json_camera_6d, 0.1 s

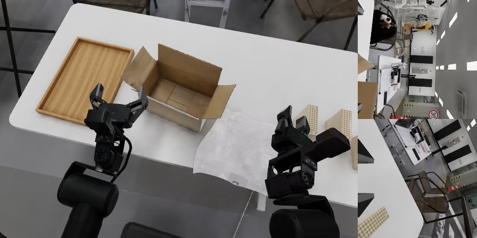R 305 -7 673, 33 -70 63, 82 54 17, 43. L -151 -99 684, 10 -94 33, 99 8 -7, 107. Camera 789, 0 -41 -91
{"right": {"position": [0.305, -0.007, 0.673], "rotation": [0.463, -0.463, -0.756, 0.822, 0.544, 0.170], "gripper": 0.043}, "left": {"position": [-0.151, -0.099, 0.684], "rotation": [-0.041, -0.332, -0.942, 0.994, 0.081, -0.072], "gripper": 0.107}}

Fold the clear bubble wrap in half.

{"right": {"position": [0.298, -0.017, 0.678], "rotation": [0.603, -0.427, -0.674, 0.699, 0.690, 0.188], "gripper": 0.042}, "left": {"position": [-0.151, -0.099, 0.684], "rotation": [-0.041, -0.332, -0.942, 0.994, 0.081, -0.072], "gripper": 0.107}}
